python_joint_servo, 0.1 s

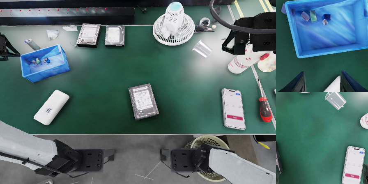R joints -12 77 98 -84 -6 -11, 275 -270 305, 46 1 -89, 1 -100 0, 98. L joints 36 110 107 -74 9 19, 349 452 177, 27 -1 -96, 26 -96 8, 43. Camera 51 -7 555, 38 0 -93, 0 -100 -1
right.servo_j([-0.213, 1.344, 1.702, -1.462, -0.108, -0.197])
right.gripper.move(0.098)
left.servo_j([0.630, 1.926, 1.860, -1.286, 0.159, 0.339])
left.gripper.move(0.043)

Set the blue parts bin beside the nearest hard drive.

left.servo_j([0.686, 2.160, 2.020, -1.239, 0.139, 0.312])
left.gripper.move(0.042)
